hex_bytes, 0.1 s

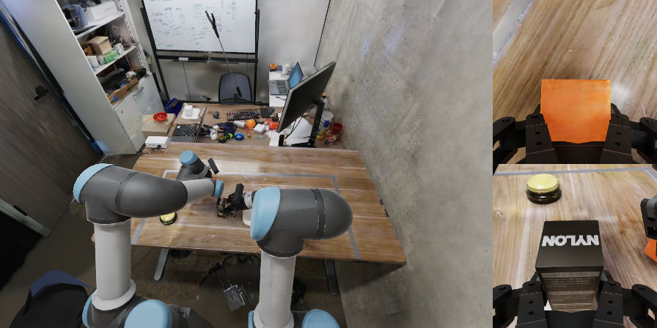R -110 898 536, -81 57 14, 17 0 99, 38. L -176 948 705, 31 94 15, 44 0 -90, 42. Camera 979, 0 74 68, 100 -1 0

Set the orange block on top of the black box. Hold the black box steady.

800800800800800800FF78188007BA800800800FA2
